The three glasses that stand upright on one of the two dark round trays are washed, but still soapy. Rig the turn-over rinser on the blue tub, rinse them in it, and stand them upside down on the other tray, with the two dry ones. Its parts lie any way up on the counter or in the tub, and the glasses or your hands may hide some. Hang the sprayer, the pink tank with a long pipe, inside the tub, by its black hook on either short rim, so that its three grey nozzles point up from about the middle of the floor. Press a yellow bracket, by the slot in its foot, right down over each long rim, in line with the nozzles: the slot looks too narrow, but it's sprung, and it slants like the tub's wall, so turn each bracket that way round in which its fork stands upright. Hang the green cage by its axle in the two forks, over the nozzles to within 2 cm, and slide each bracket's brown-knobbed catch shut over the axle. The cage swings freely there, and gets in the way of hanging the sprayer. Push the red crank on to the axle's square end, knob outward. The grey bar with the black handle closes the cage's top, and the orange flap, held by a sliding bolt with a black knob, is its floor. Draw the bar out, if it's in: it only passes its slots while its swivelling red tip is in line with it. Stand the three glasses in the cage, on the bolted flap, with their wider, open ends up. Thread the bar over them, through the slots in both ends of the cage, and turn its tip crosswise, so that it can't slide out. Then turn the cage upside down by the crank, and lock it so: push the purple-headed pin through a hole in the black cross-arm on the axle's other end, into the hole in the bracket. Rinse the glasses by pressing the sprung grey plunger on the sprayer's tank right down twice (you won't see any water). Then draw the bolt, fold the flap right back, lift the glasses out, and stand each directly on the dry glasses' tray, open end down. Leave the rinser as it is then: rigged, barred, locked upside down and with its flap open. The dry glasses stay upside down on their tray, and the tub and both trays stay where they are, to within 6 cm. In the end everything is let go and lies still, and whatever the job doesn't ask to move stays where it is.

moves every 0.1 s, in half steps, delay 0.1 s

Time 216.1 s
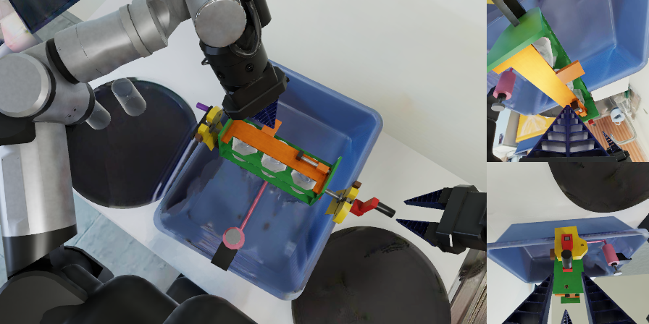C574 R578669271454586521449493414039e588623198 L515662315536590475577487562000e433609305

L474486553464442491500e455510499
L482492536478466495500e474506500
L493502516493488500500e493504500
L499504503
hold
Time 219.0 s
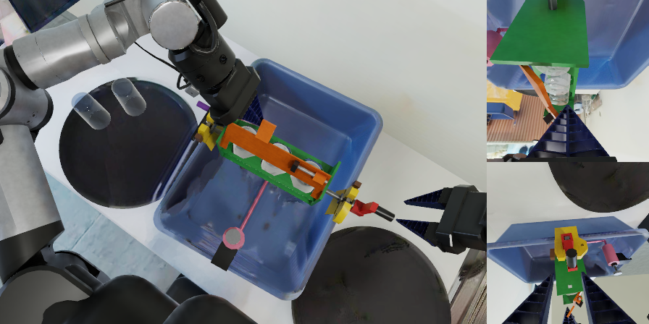C574 R578669271454586521449493414039e588623198 L510663312549582471549501587000e416610303

L477470446
L474478446
L477488455
L481494465
L483498473
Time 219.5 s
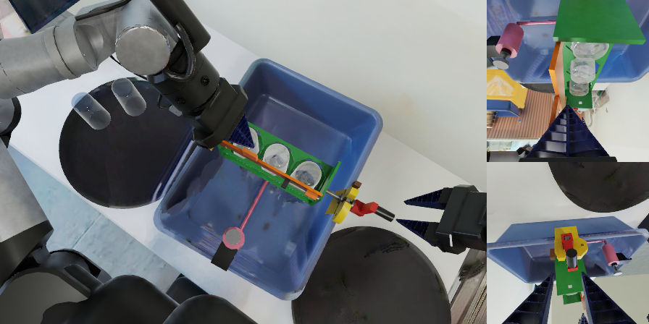C574 R578669271454586521449493414039e588623198 L504659300549582471550501587000e407607299

L487500475
L486504473
L485506472
L484508474
L485510476
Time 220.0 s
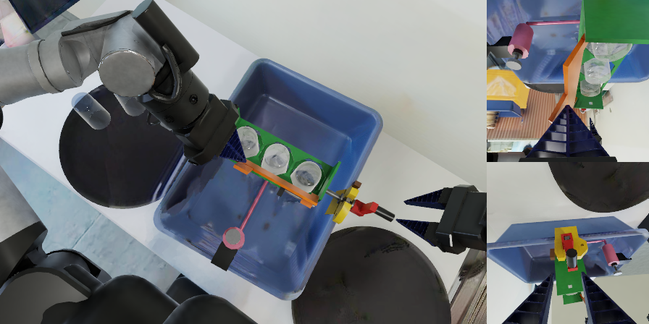C574 R578669271454586521449493414039e588623198 L501660294549582471550500587000e402606296

L486510478
L486510481
L486486492
L487462501
L491444508
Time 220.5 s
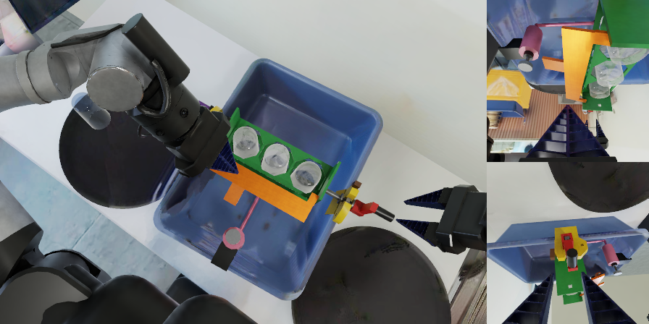C574 R578669271454586521449493414039e588623198 L497658290549582470550501586000e398606294

L489442509
L494464506
L500488504
L498498501
hold
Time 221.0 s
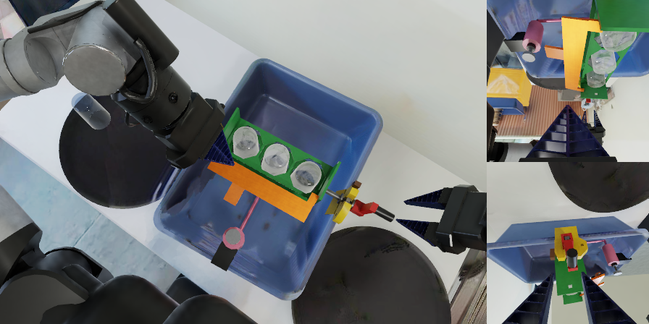C574 R578669271454586521449493414039e588623198 L496651291549582471550500587000e399604294

L504510514504490510514
L509524530507480519511
L512530530509478523519
L511530533508478525513
L511528533508480525519
L511530533508478525513
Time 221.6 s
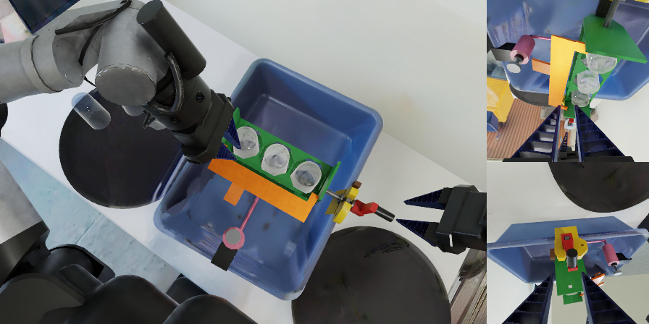C574 R578669271454586521449493414039e588623198 L498657299537592485533502594025e407603297

L511530533508478525519
L511530533507478524514
L505516520506486513507
L503514517505490511513
L506520522505486516512
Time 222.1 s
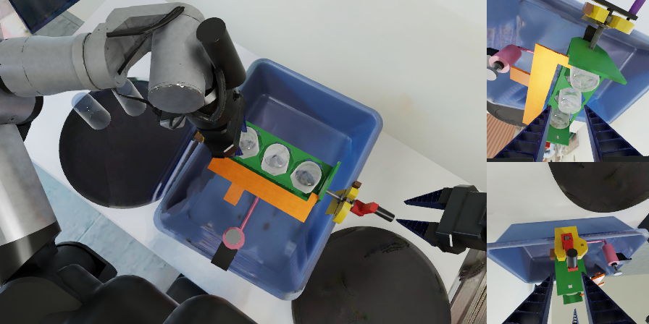C574 R578669271454586521449493414039e588623198 L501664306521598496515500599050e419602301

L507520519505486516506
L503510512504492510500
L502508511502494508513
L501510513502492508513
L502510511502492508506
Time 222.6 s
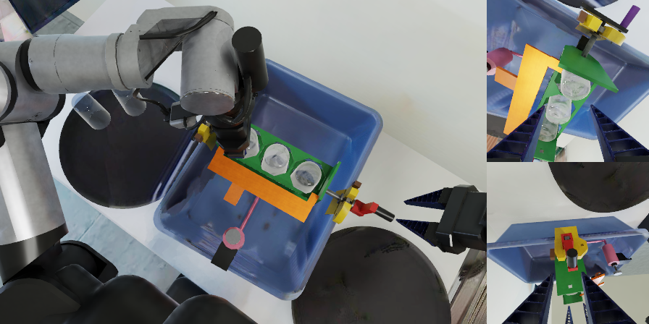C574 R578669271454586521449493414039e588623198 L502668310510599501506498600070e428601302

L502508511501494506500
L502506508503496505500
L501508509503494505500
L501508509501494506500
L500506507501496506500
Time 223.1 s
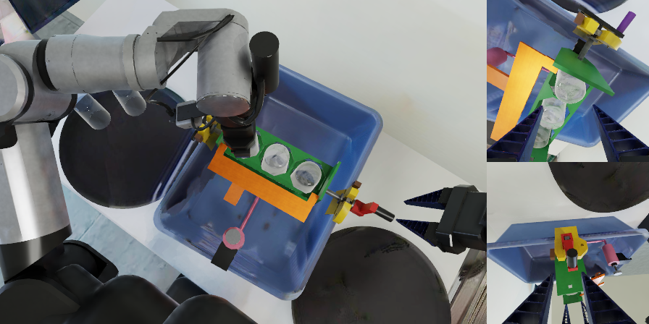C574 R578669271454586521449493414039e588623198 L503669312505600504500496600070e432601302

L500502504
hold
hold
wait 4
L498518501
L497534499501500502500
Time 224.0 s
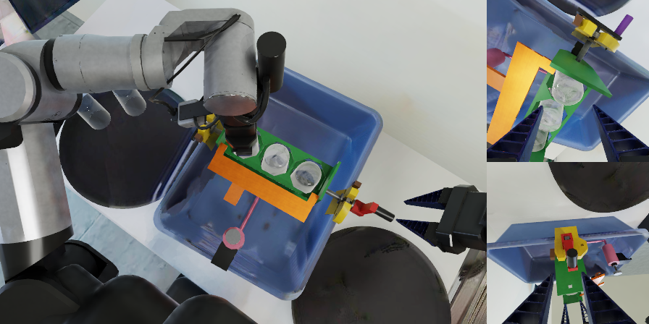C574 R578669271454586521449493414039e588623198 L503670313503600504500496600070e433602302

L496540498
L499534498
L499528498
L499518498
L499516498
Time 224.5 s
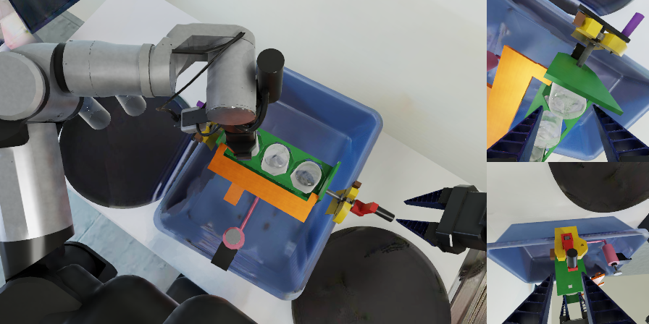C574 R578669271454586521449493414039e588623198 L502678313503600505500495600070e433604303

L500516500
L499516498
L501514497
L499512498
L499512498
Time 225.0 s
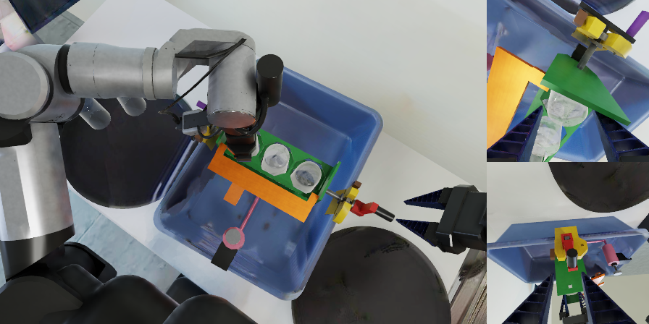C574 R578669271454586521449493414039e588623198 L503681313503600505500495600070e433605304

L500512500
L499510498
L499506498498500501460
L501502497498500501460
L499502498500498500460
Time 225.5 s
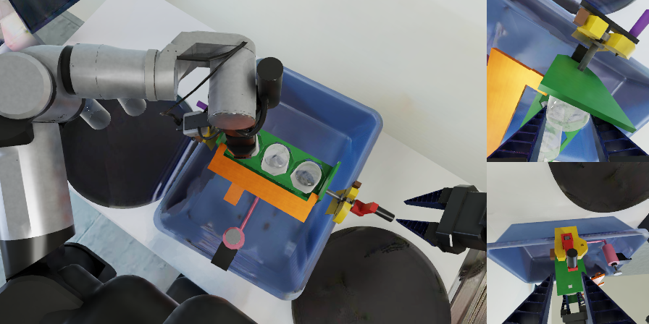C574 R578669271454586521449493414039e588623198 L503682313502600505500495600052e433606304

L499502498500498500460
L499502498500500500460
L500502500500500500460
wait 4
L499478498
L499458498
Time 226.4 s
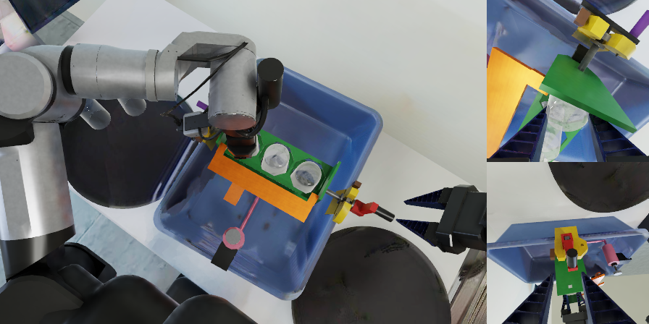C574 R578669271454586521449493414039e588623198 L502682313502600504499496600052e434605304

L503436501
L503428501
L503426501
L504426500
L504426500
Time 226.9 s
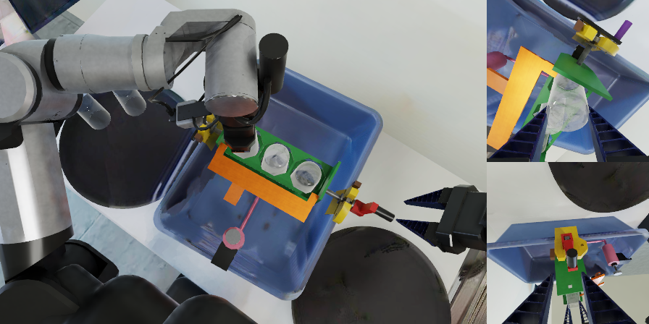C574 R578669271454586521449493414039e588623198 L501668312501600504499496600052e434600302

L505426497
L505418497
L506408499
L507402500
L507400500
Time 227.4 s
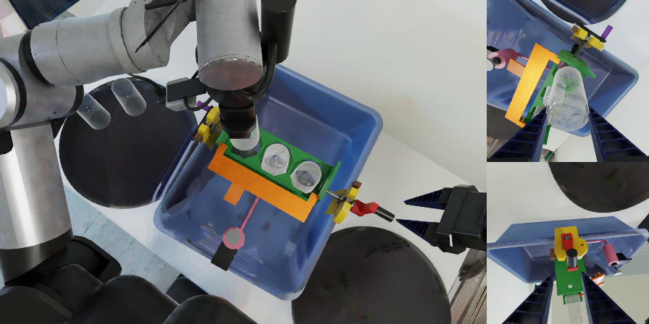C574 R578669271454586521449493414039e588623198 L501646312501600504499496600052e437593298

L506416499
L506432499
L503462498
L503484498
L502494499
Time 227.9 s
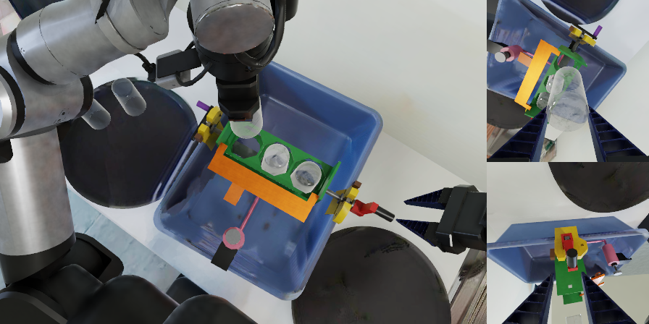C574 R578669271454586521449493414039e588623198 L502633312502600505499495600052e441589294

L502494499
L501494497
L501494497
L502496499
hold
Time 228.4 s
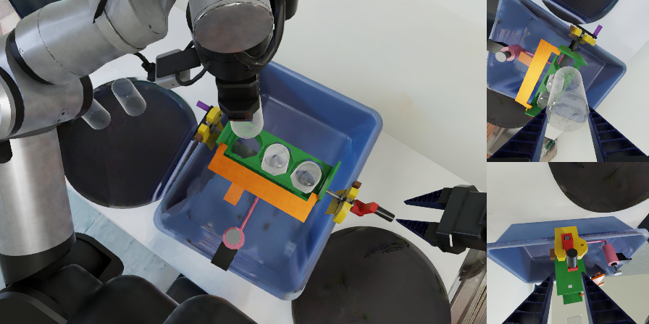C574 R578669271454586521449493414039e588623198 L502632312502600505499495600052e441589294

hold
hold
L491506508e492502502
L466518528497494499490e468512513
L429538553495486499490e434526522
L397556565495482499490e407536524
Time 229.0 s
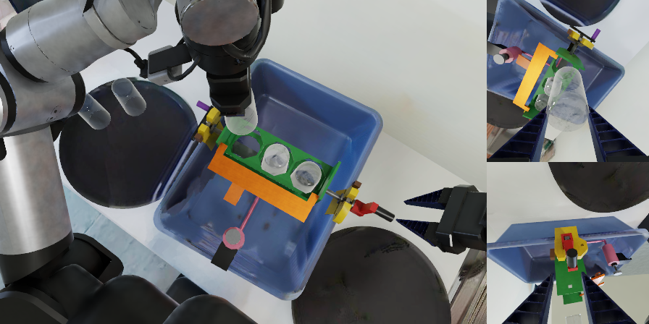C574 R578669271454586521449493414039e588623198 L497634316503600504497496600052e436590295

L375568564496482500490e390542516
L364572553495480503490e386542502
L363568537495480503490e389538488
L374562523498482504490e401530476
L400548512499486503490e423522474
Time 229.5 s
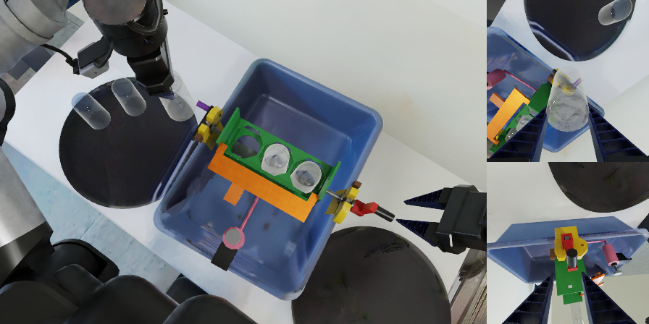C574 R578669271454586521449493414039e588623198 L464651330502600500479500598052e409600297

L438530503499492503490e456512482
L478512499e484504493
L497504499
hold
hold
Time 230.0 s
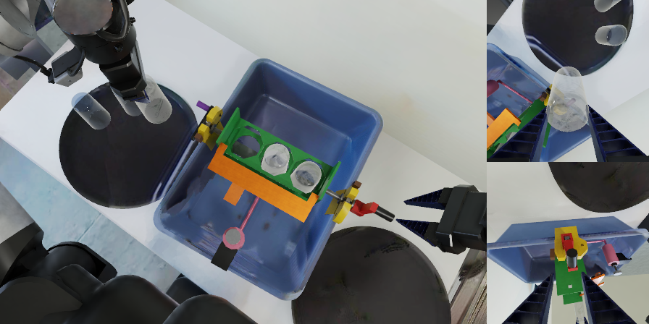C574 R578669271454586521449493414039e588623198 L453656330500600500474500597052e400603294

hold
L500514504e501502502
L504548514501498502490e500508504
L505592520500496504490e501516509
L502628515e499524510
L498648504499500503490e496526509
L492652491e495528508
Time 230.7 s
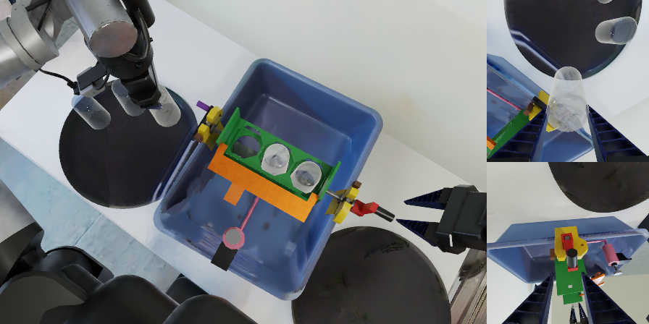C574 R578669271454586521449493414039e588623198 L455676335500600502472498596052e399606295

L488636477497502502490e494526506
L487608471496504500490e496520505
L492568475e497512502
L494528487e498506501
L498506497
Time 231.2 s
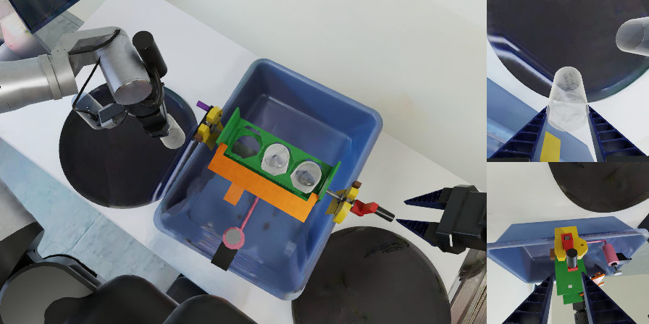C574 R578669271454586521449493414039e588623198 L453703331500600501474499597052e398611296

hold
hold
hold
L502504499497500499490
L503508501497500502490
L501510502
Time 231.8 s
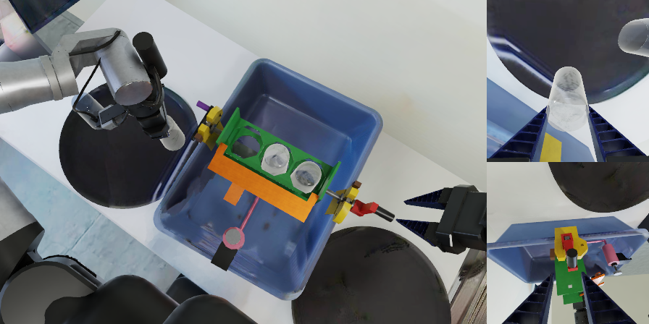C574 R578669271454586521449493414039e588623198 L453704330500600500474500597052e398611296

L500510500498500504490
L498512501496500505490
L498512501
L497510499497498502490
L499510498
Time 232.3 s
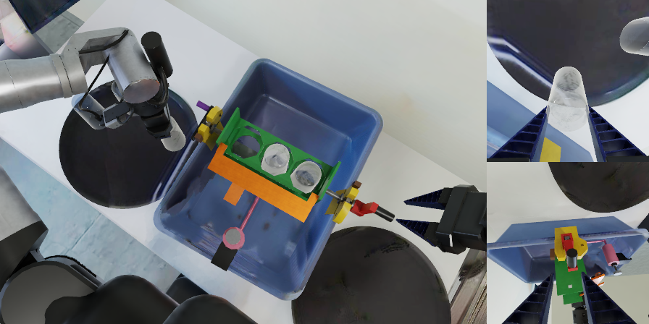C574 R578669271454586521449493414039e588623198 L453706331497600498474502597052e401613298

L497510499
L497510499
L497510499
L499510498
L499510498
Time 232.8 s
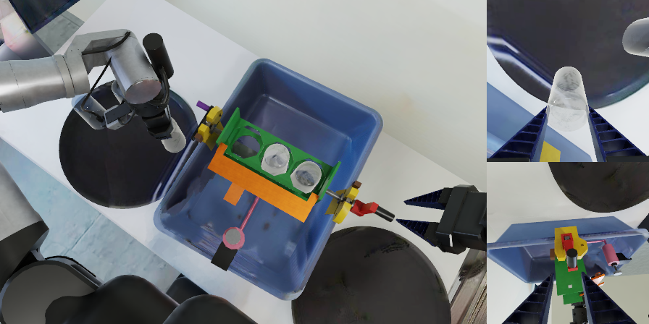C574 R578669271454586521449493414039e588623198 L453708331497600497474502596052e402613299

L499508498
L500500500
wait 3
L500502500500500500522
L500502500500500500522
L500500500500500500518
L500500500
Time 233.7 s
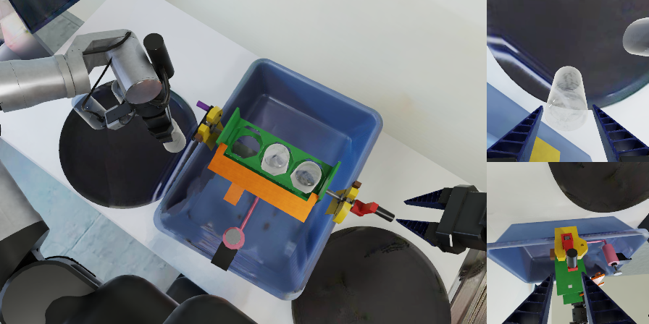C574 R578669271454586521449493414039e588623198 L453708331497600497474502596072e402613299

hold
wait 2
L500478500
L501456502
L504450502
L507456503
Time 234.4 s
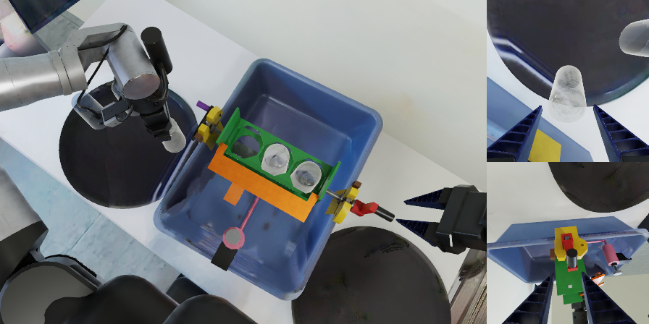C574 R578669271454586521449493414039e588623198 L453703331497600497474503596073e401612298

L513458499502504499500
L522456494502508499500
L537438484503512498500
L550422479503518498500
L558416476502520496500
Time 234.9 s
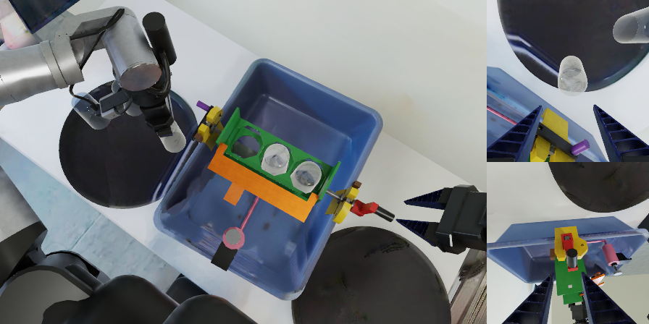C574 R578669271454586521449493414039e588623198 L458690329497600498480501598073e402609298

L557418479502518496500
L554416481505518497500
L555416478505518497500
L555418478503518498500
L554418481503518498500
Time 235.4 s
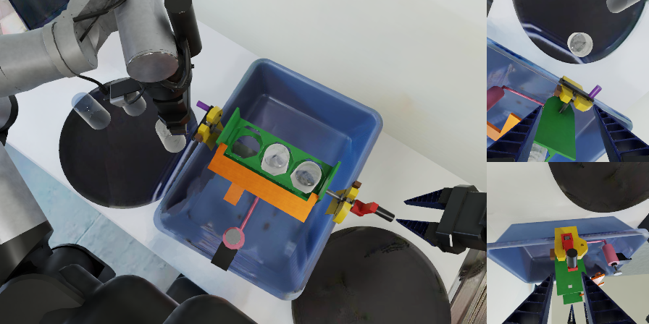C574 R578669271454586521449493414039e588623198 L472669322498600501497499600073e410604299

L543432486502514496500
L534448486502510496500
L517474494
L506490499
hold
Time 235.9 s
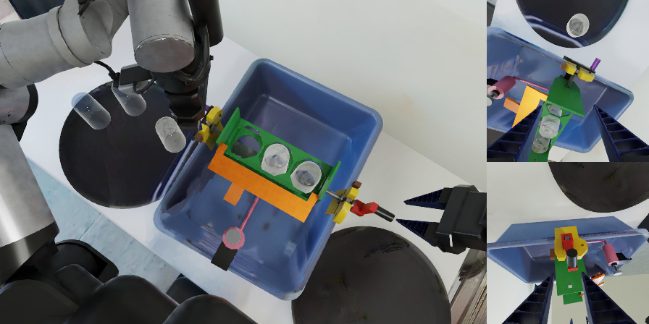C574 R578669271454586521449493414039e588623198 L481656319500600503507497600073e419600300

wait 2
L518504496500504500500e515500502
L567518483502510499500e553498510
L619536465503516498500e594498513
L644550445502520499500e621500506
L643556431503520501500e626504496
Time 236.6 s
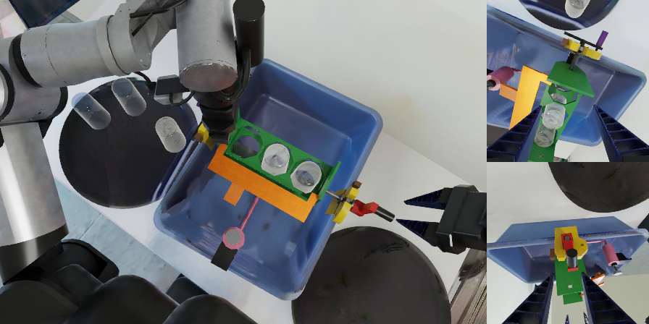C574 R578669271454586521449493414039e588623198 L499661314502600504516496599073e430600301

L618552435504516500500e607506487
L571534455502512499500e565504488
L526514484e525502494
L504502500
hold
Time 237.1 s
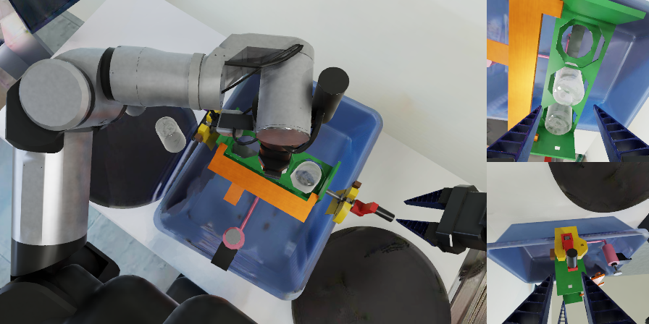C574 R578669271454586521449493414039e588623198 L519670302502600505526495596073e450601300

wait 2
L501518502
L499534503
L497540502498498501500
L497534502
L498528501
